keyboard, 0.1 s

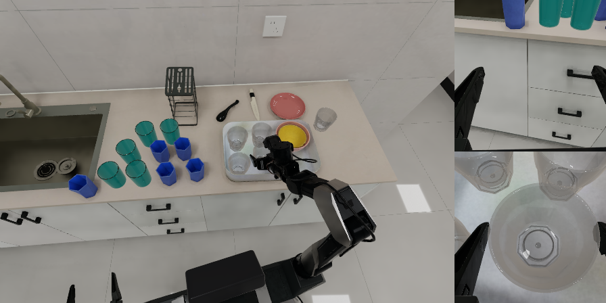R 161 793 477, -27 57 77, 94 0 33, 95. L -367 782 28, -29 2 96, 96 -1 29, 106. Camera 869, 2 85 52, 100 -2 0

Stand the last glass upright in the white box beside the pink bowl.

R> d3 r16 s1 z2
